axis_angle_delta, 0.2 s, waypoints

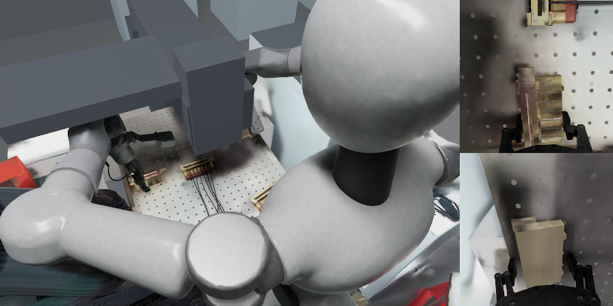R 562 -145 21, 13 -9 -99, 11 99 -8, 70. L 491 254 20, -2 -18 -98, -100 8 0, 53. Camera -132 297 816, 56 -32 -76, -49 -87 0

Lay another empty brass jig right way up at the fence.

right position: 0.0 0.0 0.0; gripper: 7.0
left position: 0.4 0.2 0.0; rotation: 0.75 -0.29 -0.60 0.5; gripper: 1.2
